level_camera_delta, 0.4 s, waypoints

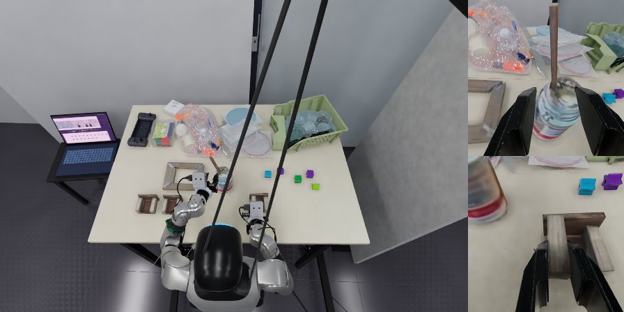R 71 969 391, -1 42 91, 100 -1 1, 17. L -100 854 471, 25 29 93, 95 -26 -18, 37. Camera 1034, -1 84 55, 100 1 0

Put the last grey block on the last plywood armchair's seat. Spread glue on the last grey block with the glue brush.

R489527503502498502483 L500500500500500500501
